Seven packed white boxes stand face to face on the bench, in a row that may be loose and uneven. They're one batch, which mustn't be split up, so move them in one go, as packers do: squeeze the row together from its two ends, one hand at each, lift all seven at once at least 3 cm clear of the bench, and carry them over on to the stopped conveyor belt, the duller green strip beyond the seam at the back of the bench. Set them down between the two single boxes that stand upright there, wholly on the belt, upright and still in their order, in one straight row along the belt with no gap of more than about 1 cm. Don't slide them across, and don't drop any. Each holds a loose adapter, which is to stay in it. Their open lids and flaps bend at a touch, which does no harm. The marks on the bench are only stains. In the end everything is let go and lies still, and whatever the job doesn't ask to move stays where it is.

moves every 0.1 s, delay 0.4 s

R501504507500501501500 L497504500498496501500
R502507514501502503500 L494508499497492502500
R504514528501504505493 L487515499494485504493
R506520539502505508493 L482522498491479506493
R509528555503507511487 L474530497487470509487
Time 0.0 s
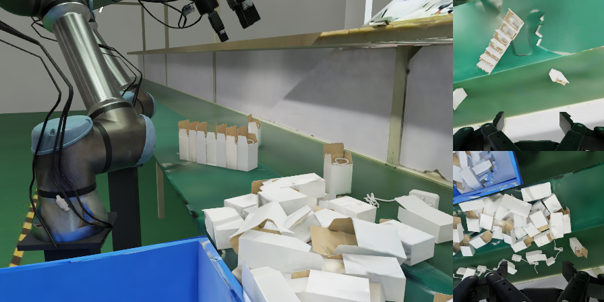C513 R510489439546589502495500600087 L498489622546589505493498600087

R511535568504509513487 L469537496484463511487
R512540577504510515487 L464543495482458512487
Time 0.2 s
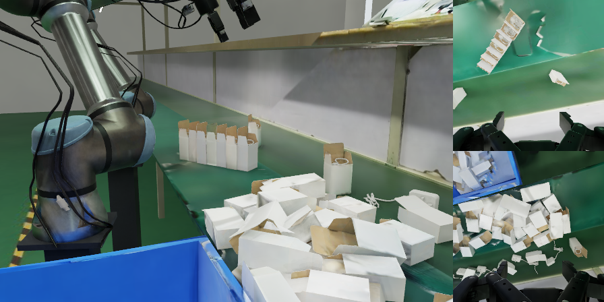C513 R511489440546589502496500600087 L498490622545589506490499599087

R512543583504511516487 L462546495481455513487
R512545586504512517486 L461548495481454514486
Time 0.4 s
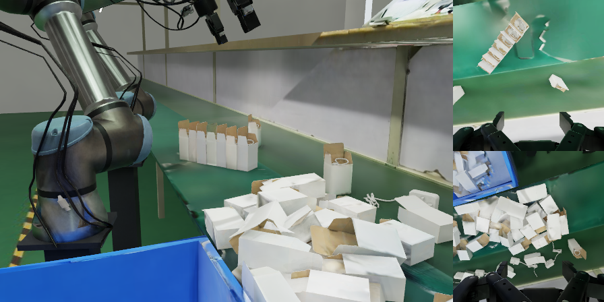C513 R511491445543590502498499600084 L496492622543590506482502598084

R513545587504512517487 L461548495480453514487
R513546588504512517486 L461549495480452514486
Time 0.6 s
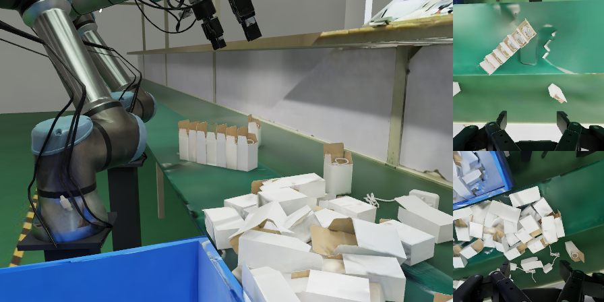C513 R513495452538592502501497600077 L492496621538592506468507594077

R513546588504512517488 L461549495480452514488
R513547588504512517486 L461549495480452514486
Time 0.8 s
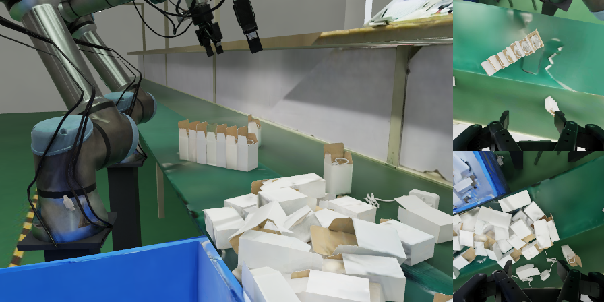C513 R514501462532595503506495600071 L488501621532595505451512586071

R512547588504512517487 L461549495480452514487
R512548588504512517486 L462549494480452514486
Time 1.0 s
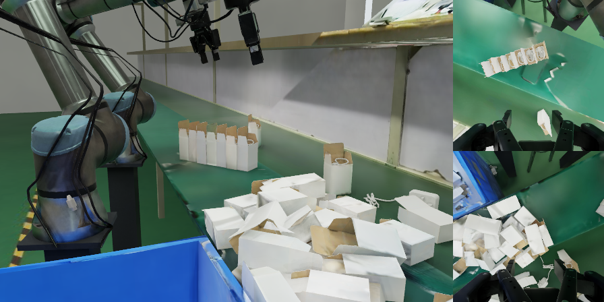C513 R516506472525597503512494599064 L483507620526597503434515574064

R512549587504512517487 L462550494480452514486
R512550587504512517487 L464550494480452514487
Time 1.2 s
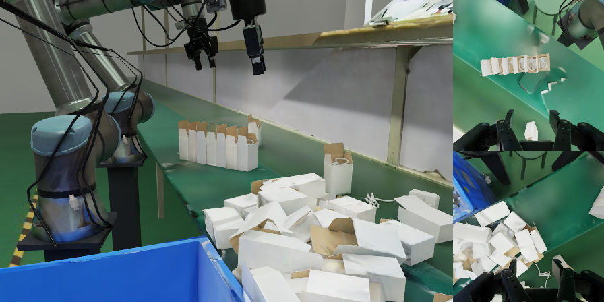C513 R517511482518598504517493598058 L479513620520598499420517558058

R512550587504512517487 L464550494480452514487
R511551586505512518487 L465550494480452514486
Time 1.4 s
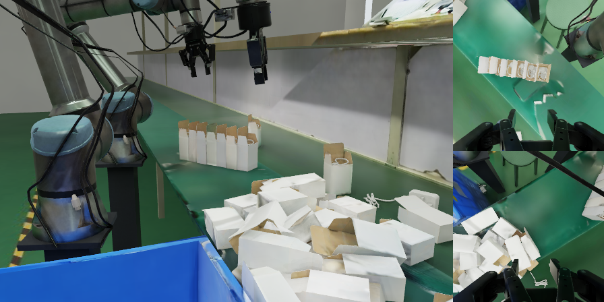C513 R519516490513599505521492597055 L475518619516599496412516544054

R511552586505512518487 L466550494479452514487
R511553585505512518491 L467551494479452514491
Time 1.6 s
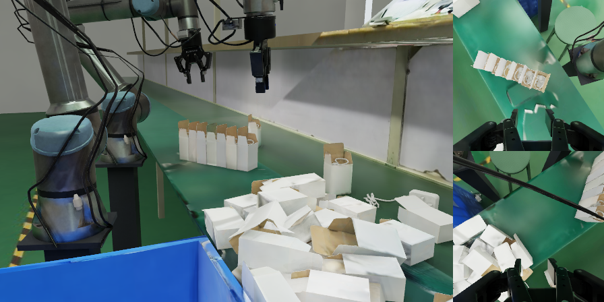C513 R521523503505600506528492596044 L470525619511599489403513519044

R511554584505512518492 L468551494479452514492
R511556583504512517500 L469552495480452514500
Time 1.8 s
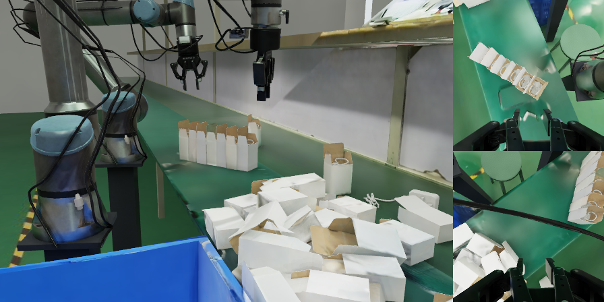C513 R522527511500600508532493595041 L466530618508598484400509504041

R511558582504512517500 L470553495480452514500
R510555574504511516500 L474549495481456512500
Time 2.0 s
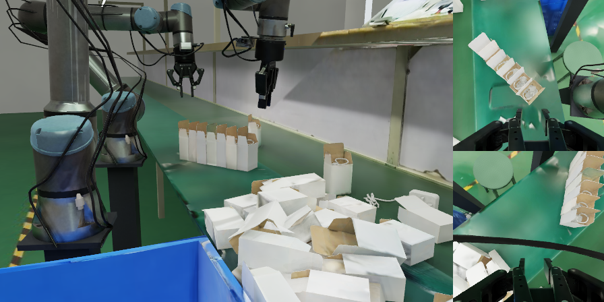C513 R524535524491599511538493592031 L461537617506597475402501478031

R509552567504510515500 L477545496483459511500
R508543554503508512500 L482537496486467509500
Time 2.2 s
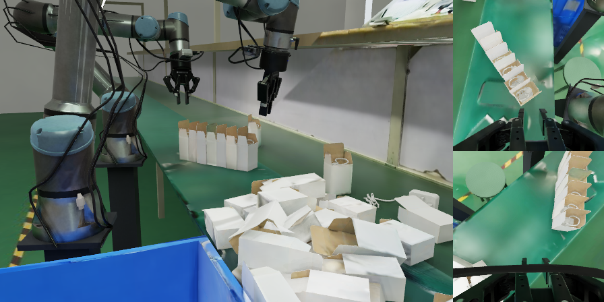C513 R525539531486598513542494591028 L458542617506595470407495464027

R506536543503506510500 L486530497489473508500
R504525529502504506500 L491521498492482505500
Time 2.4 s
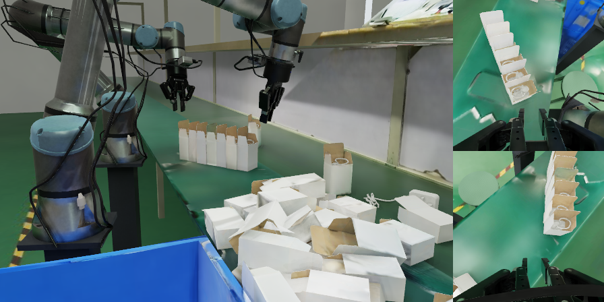C513 R527548543478596516548496588026 L454550616508592462419483443026

R503516518501503504500 L494513499495489503500
R502509510 L497507499497494502500
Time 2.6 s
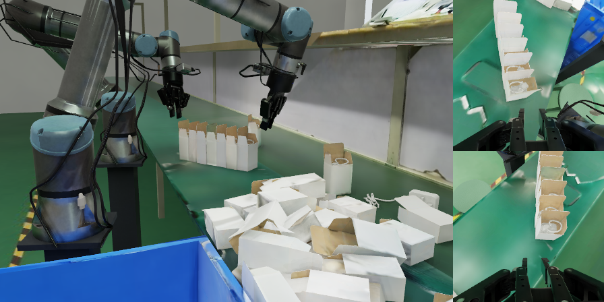C513 R528554552473594519552498585026 L451555616511590457431475432026

R501505505 L498504499498497501500
R500502503 L499502500
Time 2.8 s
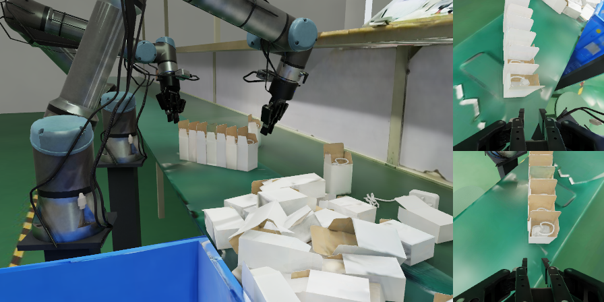C513 R529559557470593521554499584026 L449559616513588454441470425026

hold
hold
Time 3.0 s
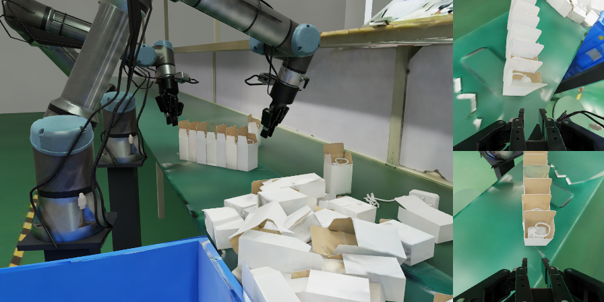C513 R529561560468592522556500583026 L448561615514587453446467423026

hold
hold
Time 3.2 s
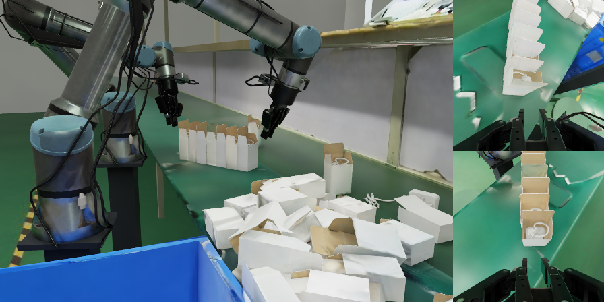C513 R529562560468592522556500583026 L448561615515587452447466422026

hold
hold
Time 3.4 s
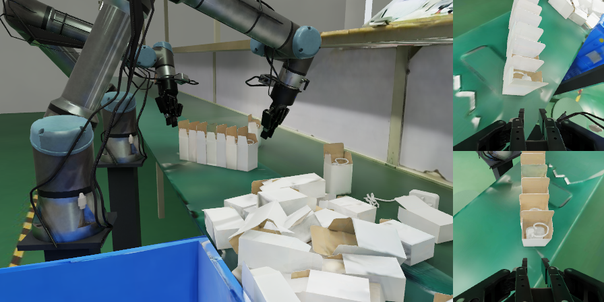C513 R529562560468592522556500583026 L448562615515586452447466422026

hold
R500507501 L502507499
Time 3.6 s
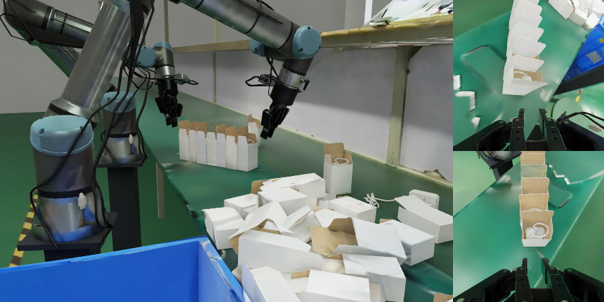C513 R529562561468592522556500583026 L448562615515586452448465422026

R499514502 L503514499
R497529504 L506529498
R494543506 L509541497
R491554510 L513552496
R488561512 L516560494
R485556514 L518555491
